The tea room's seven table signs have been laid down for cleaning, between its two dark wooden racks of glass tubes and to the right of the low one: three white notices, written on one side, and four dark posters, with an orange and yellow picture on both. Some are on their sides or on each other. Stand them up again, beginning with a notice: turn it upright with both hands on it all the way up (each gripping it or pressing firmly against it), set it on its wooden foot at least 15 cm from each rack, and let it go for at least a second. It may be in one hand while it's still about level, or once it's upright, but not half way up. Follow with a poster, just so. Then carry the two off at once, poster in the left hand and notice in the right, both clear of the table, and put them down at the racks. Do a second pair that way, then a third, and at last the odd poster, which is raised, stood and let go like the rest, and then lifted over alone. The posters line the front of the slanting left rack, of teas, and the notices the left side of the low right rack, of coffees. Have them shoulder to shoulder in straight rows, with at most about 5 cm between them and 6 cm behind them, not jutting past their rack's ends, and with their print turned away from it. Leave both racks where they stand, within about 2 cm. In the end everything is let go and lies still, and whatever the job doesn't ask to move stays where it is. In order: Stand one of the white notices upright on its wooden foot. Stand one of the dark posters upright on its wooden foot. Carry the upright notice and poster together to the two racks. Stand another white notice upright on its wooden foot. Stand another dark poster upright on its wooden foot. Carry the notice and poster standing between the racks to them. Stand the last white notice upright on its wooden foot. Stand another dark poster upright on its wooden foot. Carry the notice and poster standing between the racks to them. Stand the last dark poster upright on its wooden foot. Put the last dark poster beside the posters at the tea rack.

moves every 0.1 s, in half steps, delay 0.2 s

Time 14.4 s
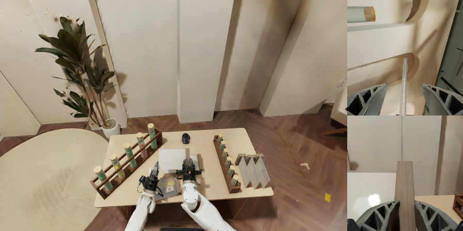C545 R524753401500511599600500500023e581763286 L480758399528449582501415447040e438768274

L498500506500500500476
L499498502500500500495
L497498501500500500495
L497500501500500500495
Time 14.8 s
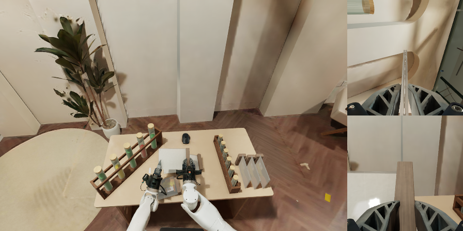C545 R524753401501510599600500499023e581763285 L483757401528449581499415447006e440768275

R509510499499496515490 L506488496499496515495
R520520498499494527490 L516478491499492527495
R525526494498490537490 L525470483499492535495
R528530493497490541490 L530468479498490542495
R524530491498490544490 L535464478498490544495
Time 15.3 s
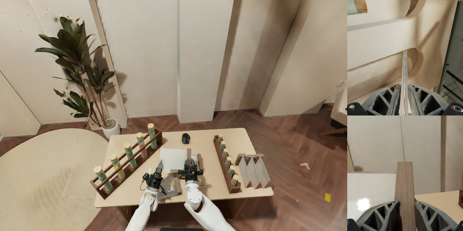C545 R526755401496511599599514502023e583764282 L486754400532454583513416448006e437767274

R522530493497490546490 L539464479497490546495
R519530494495488545490 L543466481495490545495
R517528493495488545490 L545468479493490544495
R514526490495490545490 L548468483493490544495
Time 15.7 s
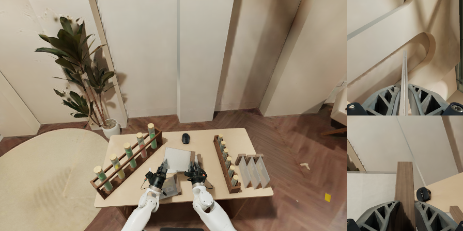C545 R531762400485510598589545508023e588764274 L494747396539467586544424452006e429764272

R512524489493490544490 L550468483493492544495
R508522490493490544490 L552470484491492544495
R506518489493490544490 L554472485491490544495
R505516487493490544490 L557474488491490544495
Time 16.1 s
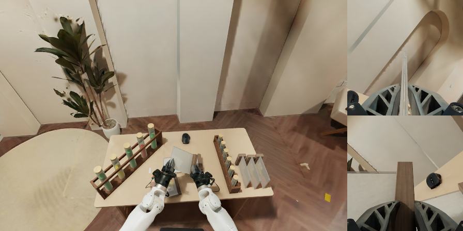C545 R534768399475509596568572511023e589765267 L503742393540485590570441459007e426762276

R503514486491490544490 L559476488490492543495
R499510485491490544490 L558478490490490543495
R497506484491490544490 L560480491490490543495
R496504482490490543490 L559484493488492542495
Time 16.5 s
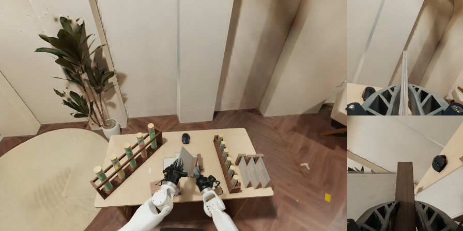C545 R535772396466506594541591509023e588765263 L514737391535504594588464469007e433762287

R496502482490490543490 L560486497488492542495
R495500484491492539490 L554492497487492538495
R497498484491494533490 L547496499489492532495
R499496489496496518530 L527500501494496517495
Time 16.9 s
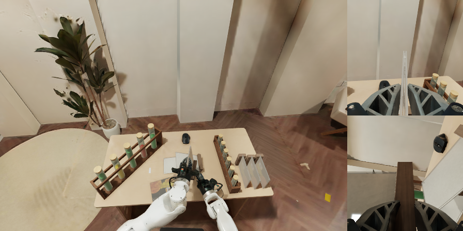C545 R534774393458503591511599502023e586766259 L525734389524522595597490478007e449761299

R499494496500498506530 L510502501
R504496482501498503525
R514502467500500500506
R531500445
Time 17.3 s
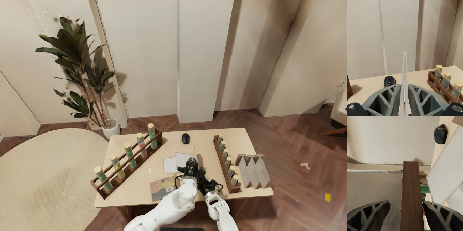C545 R534773391455500590500600500049e586766256 L530734389519528594598500480006e459759303

R544492433498498495500
R564460461498496482500
R578428493498492470500 Le493494508
R587402513501492465500 L511528493500496500495e501502498
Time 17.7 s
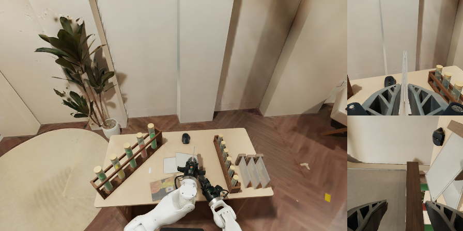C545 R542771381455502589503600499052e592762248 L530734389519528594598500480006e459760303

R586404514501492465500 L523554487500492500495
R573416514502492469500 L542594476497490501495
R565428514501494473500 L547606474497488501495
R536460506499498485500 L543616474496490501495
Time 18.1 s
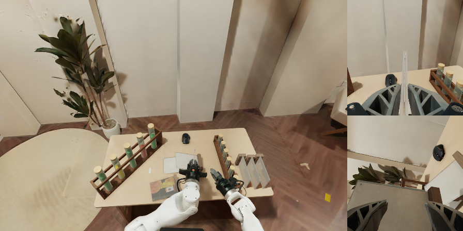C545 R558754383451514586526597499052e606753250 L533740388515526595599500485006e460760302

R512484502 L534612480497492501495e531522453
R499504497 L519594487497494501495e521520458
R500506500 L511582491
R500506500 L501552496
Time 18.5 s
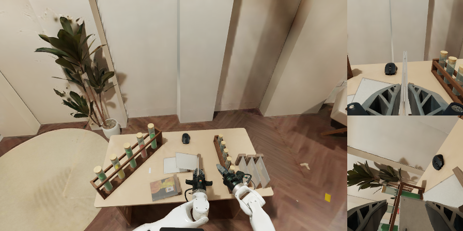C545 R564746384452518586535594500052e612748252 L540760384508526596600500492006e465764296

R499506497 L501538498
R499504497 L500524500
L500520500
L501512498e502506488
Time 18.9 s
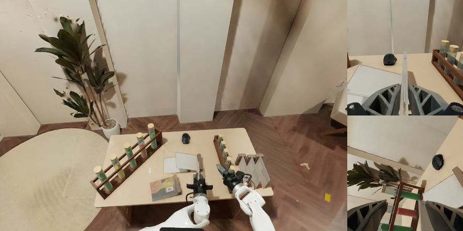C545 R564747384452519585535594499052e612748252 L541769384507528596600499493006e465765292

L499508497e502504488
L499508497
L499508497
L499508497
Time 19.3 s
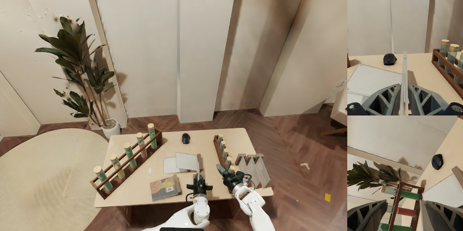C545 R564747384452519585535594499052e612747252 L541770384507527596600500493006e466766291

L501508498
L501508498
L501508498
L500506500
L500506500
L500506500
L501506498
L501506498
L500506500
L500506500
L500506500
L498506499
L499504497499500502539
L499504497499500502539
L498458489502500501529
L498418482502500501509
R465500499501496485500 L468404483505502485500
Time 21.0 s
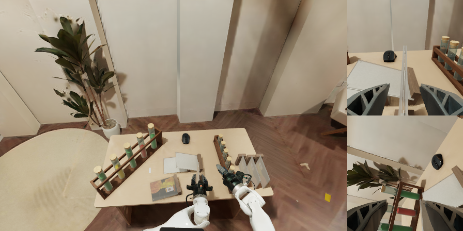C545 R564747384451519585535594499052e612747252 L541772383507529595600500493039e465766290

R428500494500492470500 L437412485508502471500e452516467
R389494490499488460500 L395456498507500460500e407518445
R375494489499486453500 L380492506509500450500
R369496487502484452500 L365508513509500450500
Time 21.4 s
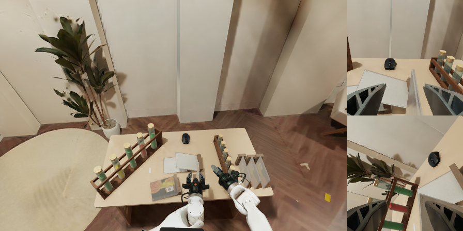C545 R556748383453528584549587499052e612747257 L533758379513526596599487491044e458767286

R374500487502484452500 L370506509508502452500
R381514485499482453500 L370504511508500452500
R389522485499482453500 L374506510508500452500
R404542484500484451500 L372506511507498454500
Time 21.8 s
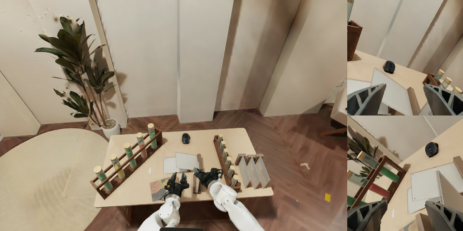C545 R533750381459545579577564503052e608749275 L509760381523516596586451487044e434766272

R411556482500486451500 L372508511507498454500
R428578482498486451500 L373510512507500454500
R437592481496484450500 L373514512507500454500
R458612479496486450500 L372512511509500455500
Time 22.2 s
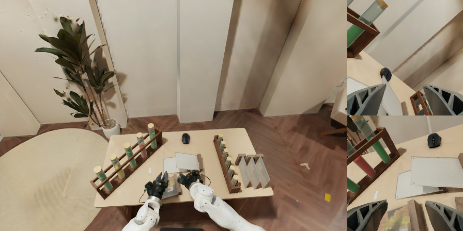C545 R515760378471559576594532511052e596753291 L485762383529502596562423483044e418758259

R470624477497486453500 L372514511507500456500
R486618478495490458500 L369516512507500456500
R491604482497492465500 L369514512507500454500
R494556492498494482500 L382514511505500460500
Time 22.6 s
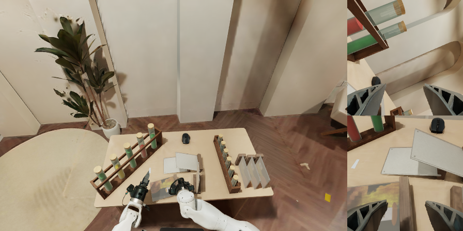C545 R508782374487567573598499519052e587756296 L461765384529487595529407479044e414754252

R494522494498496495500 L397510511505500466500
L444502510504500482500
Re494506494 L481496506
Re494506494 L503488503
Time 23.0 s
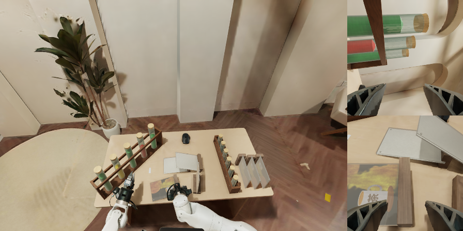C545 R508792372492570571597488522052e584757296 L439769386524478594502403476044e415754251

L503490503
L506490502
L506490502
L504492501
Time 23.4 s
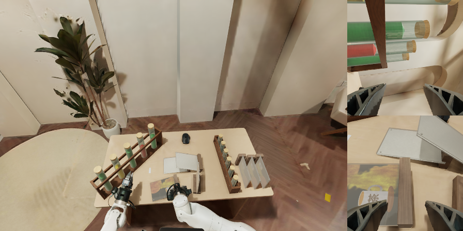C545 R507792372492570571597488522052e584758295 L437769386524477594501403476044e415755252

L501496503
hold
hold
hold
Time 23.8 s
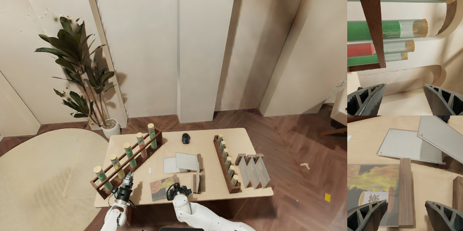C545 R507792372492569571597488522052e584758295 L438768387524476594501403475044e415755252

hold
R500520519
R502542537
R504552550
R500552551
R498542544
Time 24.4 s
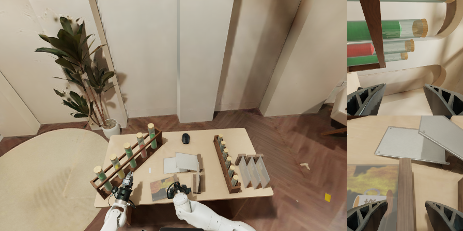C545 R507798377491570571597489523052e583757296 L438768387524476594501403475044e415755252

R499534534
R499518521500500500460
R501508511500500500460
R499500504502500501462
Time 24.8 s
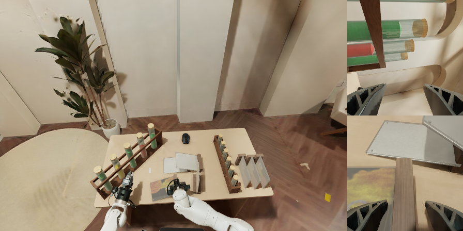C545 R507806385492570571597489522045e580756299 L438768387524476594501403475044e415755252

R499500502503500499479
R500500500501500498478
R500500500500500500478
hold
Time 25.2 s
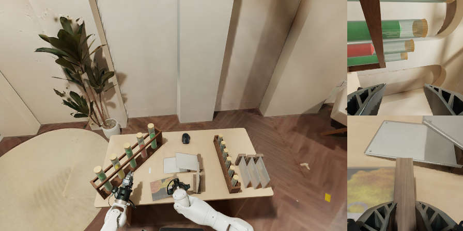C545 R507806386492569572597488522023e580756300 L438768387524476594501403475044e415755252

hold
R488480498
R476462496
R460424505507502504490
R458398517512506508490
R473384543520512515490 L522518499500500500495
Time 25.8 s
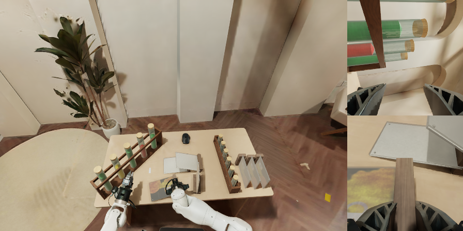C545 R504802385493570571597488522023e578756301 L438768387524476594501403475044e415755252

R491380563527516520490 L540536499500500500495
R507394568530518519490 L551548498
R507410559526516517490e482498509 L549546500
R504452533514510509490e485502501 L529528501
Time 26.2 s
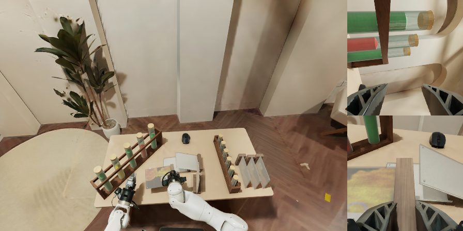C545 R500781393493558581599495512023e573755304 L443773386525476594502403475040e418757253

R502484511504504506490 L508508503
L496498501
hold
R502496501
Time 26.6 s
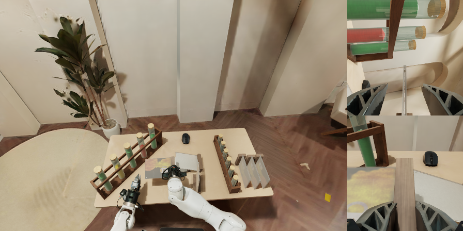C545 R501773399494550586600500506023e571755305 L448777386525476594501403475040e422760254

R502496501
R501496503
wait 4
L527496513
L552492526
L572490531
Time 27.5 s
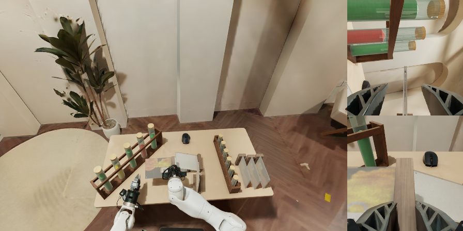C545 R501773399494550587600501506023e571755305 L448777387524477594502403475040e422760254

L568490530
L544494521500500500461
L519496513500500500461
L504498506500500500476
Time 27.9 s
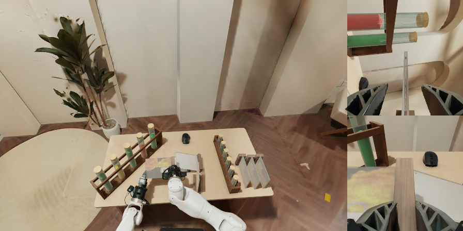C545 R501773399494550587600501506023e571755305 L460776392524477594502403475032e427763258

L503500503500500500495
L504502501500500500495
L504502501500500500495
L504502501
L504502501
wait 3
R499508497498498512490 L503490499500500513495
R499516497497496527490 L502478494497498527495
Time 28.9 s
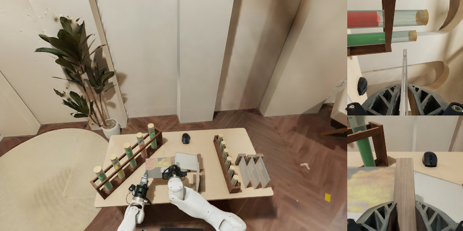C545 R501772400495550587600501506023e572755305 L461776393524476594502403475006e428764259

R495522496498494537490 L503468491496496537495
R493524496496494543490 L506464489496496543495
R489524494495494545490 L508462490495496545495
R487522494495494545490 L510460489495496545495
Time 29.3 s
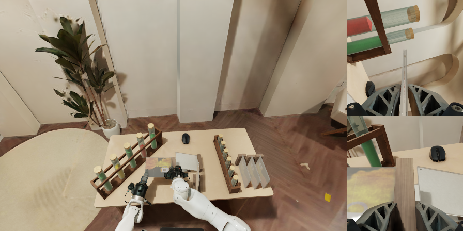C545 R501776400483549586598521508023e576757301 L461771392525483595523405477007e423761258

R485524495495494547490 L514464490493496544495
R481524494495494547490 L516468491493496544495
R479522493495494547490 L518470489493496544495
R477520494495494547490 L522470493491496544495
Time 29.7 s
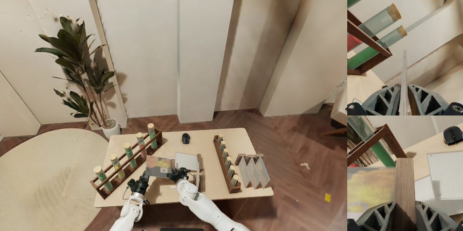C545 R499781399464543583585552510023e581760294 L463763391525495597554418481007e414755257

R475516494493494546490 L523472493491496544495
R471512492493494546490 L525472494491496544495
R468510493493494546490 L527474496491498545495
R467508493493494546490 L527476496489498545495
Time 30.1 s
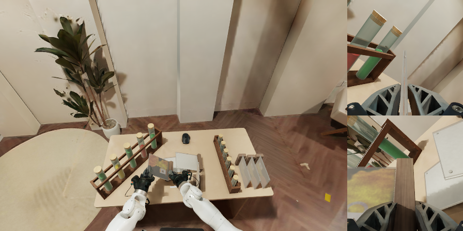C545 R495786398449533579563577509023e580763288 L467756390521507598578439488007e409751262

R465504492493494546490 L528478497489496545495
R465502492493494546490 L530482498489496545495
R465498492493496546490 L530486500490496543495
R465494490493496546490 L530488500490496543495
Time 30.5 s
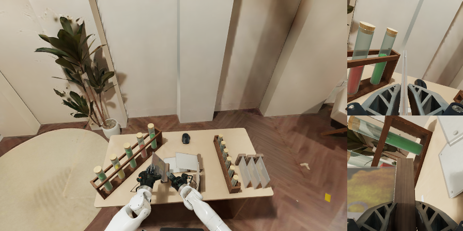C545 R488789396437519575535594506023e575765285 L471751389513519597594467494007e410750271

R469492492493496540490 L527492501489496539495
R473488493495496534490 L523494501491498533495
R484490497497498520530 L514500503494500517495
R496492499499500508530 L504506501498500506495
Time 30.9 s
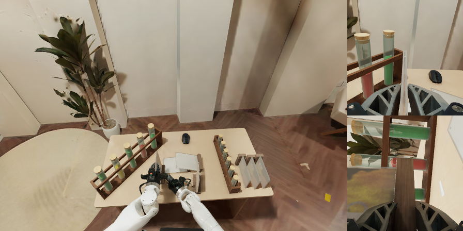C545 R481789394431504573506600500023e569767283 L477747389502528596600495499007e415753282

R513494487501500503524 L498506499
R526502473500500500506
R550504454500502494500
R564498442501502485500
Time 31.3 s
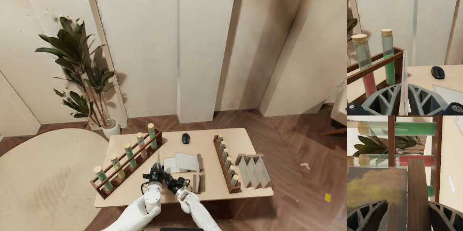C545 R481787393431499572499600500052e569768281 L478748390501529596600500499006e417753285

R560486453504506470500 L496508492500512500495
R550472472507512456500e550492458 L495518484500526500495
R541460480510512453500e539490473 L488528473499538502495
R540462482510512453500 L488532468499544502495
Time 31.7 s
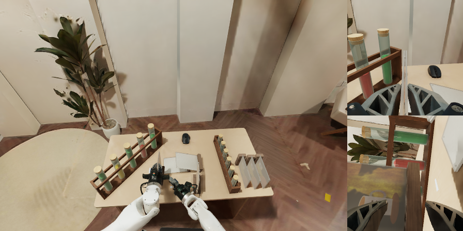C545 R493785384435509575516599502052e580767272 L479749389508529595600500492006e413750282

R540464482508512452500 L483548469499542502495
R534464480508510452500 L485562470499540502495
R534464482510510453500 L486574480499526504495
R535464484510510453500 L486572491499512504495
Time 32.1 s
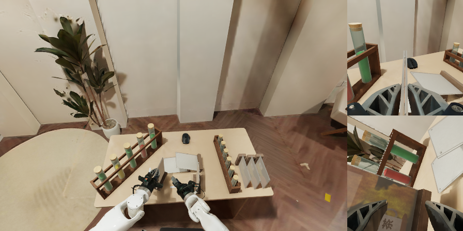C545 R502778382449526582550586504052e587765270 L478757382537529588592500461006e398734272

R536466483508510452500 L498554495498506499495
R537464483509512450500 L499536497
R530468485509510456500 L501520498
R524472485506508464500 L503516499
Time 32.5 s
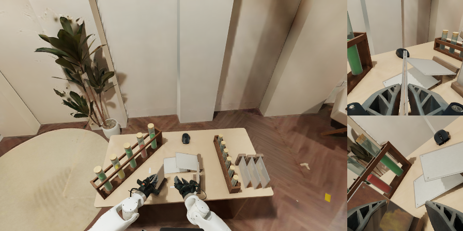C545 R510770379468535588578563503052e591763273 L476769381545530584588501453006e395730269

R516488491503504480500 L503512499
R501498496 L501510496
R501506498 L501510496
R503506499 L501510496
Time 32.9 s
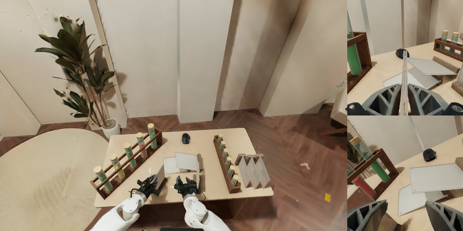C545 R514765377480537591589546501052e591762276 L476770381545528585588501453006e396732269

R503506499 L501510496
R503506499 L499510496
R500506500 L499510496
R500504500 L501508496
L501508496
L501508498
L499508497
